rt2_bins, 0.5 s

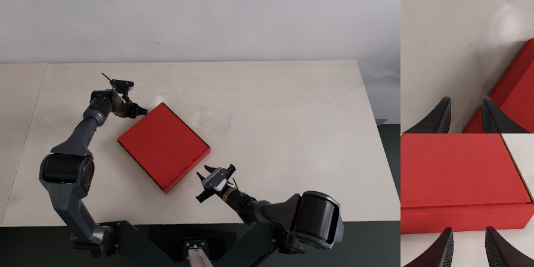R 209 -28 81, 65 58 -49, 66 -75 -1, 30. L 447 241 91, 30 -8 -95, -21 -98 1, 29. Camera 7 -11 956, 37 -1 -93, -2 -100 0

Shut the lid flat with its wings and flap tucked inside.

0 128 128 128 128 128 128 178 129 129 132 128 129 127 179
